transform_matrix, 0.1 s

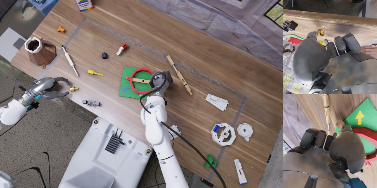R 595 -105 83, 27 -32 -91, -94 -31 -17, 34, tips -38 -145 237, -36 -187 239, -13 -152 139, 9 -147 136, 26 -157 126. L 344 329 33, 34 -54 -77, 85 53 0, 36, tips -37 137 239, -36 180 238, -12 143 142, 9 141 144, 23 151 131. Camera 318 -134 956, 20 11 -97, 48 -88 0
right matrix: 0.230 -0.935 0.269 0.595 -0.897 -0.311 -0.315 -0.105 0.379 -0.169 -0.910 0.083; gripper: 0.034; thumb: -0.038 -0.145 0.237; index: -0.036 -0.187 0.239; middle: -0.013 -0.152 0.139; ring: 0.009 -0.147 0.136; little: 0.026 -0.157 0.126
left matrix: -0.408 0.846 0.343 0.344 0.649 0.533 -0.543 0.329 -0.643 0.001 -0.766 0.033; gripper: 0.036; thumb: -0.037 0.137 0.239; index: -0.036 0.180 0.238; middle: -0.012 0.143 0.142; ring: 0.009 0.141 0.144; little: 0.023 0.151 0.131

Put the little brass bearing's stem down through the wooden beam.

right matrix: 0.229 -0.935 0.270 0.595 -0.897 -0.311 -0.315 -0.105 0.379 -0.170 -0.910 0.082; gripper: 0.036
left matrix: -0.409 0.845 0.346 0.348 0.647 0.535 -0.543 0.325 -0.644 0.002 -0.765 0.025; gripper: 0.038
